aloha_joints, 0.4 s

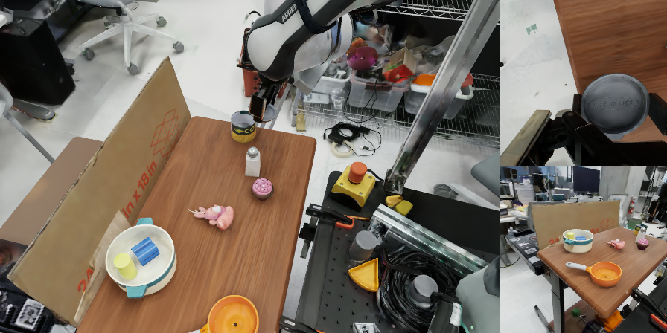R joints -16 19 -11 -125 12 153 -31, 534 -270 102, 15 -3 -99, 10 100 -2, 66. Camera 334 362 683, 22 -60 -77, -94 -35 0
[-0.279, 0.339, -0.192, -2.185, 0.216, 2.668, -0.544, 0.75]

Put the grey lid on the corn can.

[-0.246, 0.436, -0.203, -2.053, 0.241, 2.660, -0.398, 0.29]
